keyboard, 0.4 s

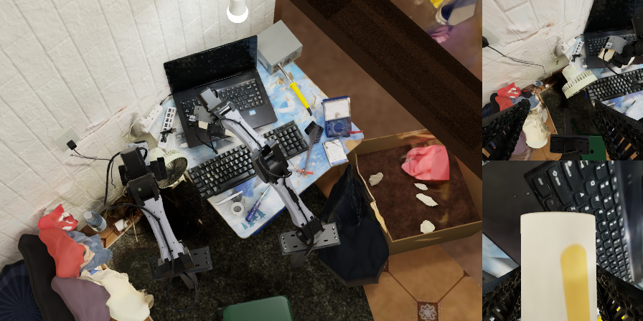R -87 2079 837, -9 97 24, 19 -22 96, 81. L -306 1808 576, -12 85 51, 98 2 20, 93. Camera 2518, 0 95 31, 100 0 0

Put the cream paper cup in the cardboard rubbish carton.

R> a1 f1 s1 x1
